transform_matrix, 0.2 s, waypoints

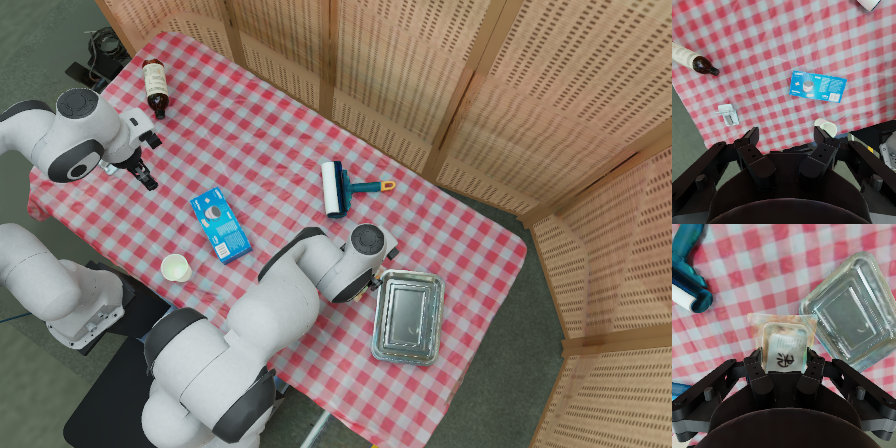R 465 -308 114, -2 1 -100, -20 -98 0, 63. L 322 238 297, 0 0 -100, -24 -97 0, 85. Camera 219 -420 1451, 23 17 -96, 60 -80 0
right matrix: 0.980 -0.200 -0.021 0.465 -0.200 -0.980 0.007 -0.308 -0.022 -0.002 -1.000 0.114; gripper: 0.063
left matrix: 0.972 -0.236 -0.001 0.322 -0.236 -0.972 0.000 0.238 -0.001 0.001 -1.000 0.297; gripper: 0.085

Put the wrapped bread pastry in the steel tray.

right matrix: 0.979 -0.202 -0.003 0.464 -0.202 -0.979 0.005 -0.343 -0.004 -0.004 -1.000 0.118
left matrix: 0.972 -0.236 0.000 0.322 -0.236 -0.972 0.000 0.238 0.000 0.000 -1.000 0.297
